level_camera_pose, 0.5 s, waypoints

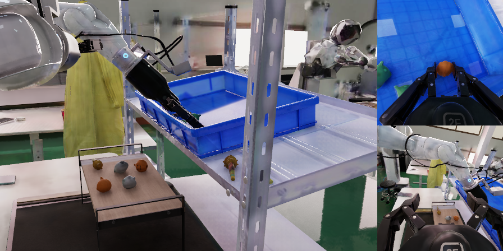R -251 76 809, -17 12 98, 97 -16 19, 94. L 35 290 979, 74 66 -11, 2 -19 -98, 31. Camera 620, 0 27 96, 100 0 0
R437519452483512598597484519094 L509572495574566489502481402031

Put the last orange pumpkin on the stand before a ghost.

L502556492576563487500481402000
